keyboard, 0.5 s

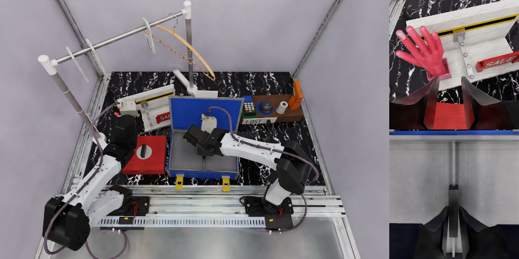R 45 849 389, -1 84 54, 100 3 -3, 13. L -255 763 497, -11 30 95, 99 3 10, 30. Camera 947, 0 86 50, 100 0 0

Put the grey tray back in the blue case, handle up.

R> a6 f15 w4 k2 l1 x13
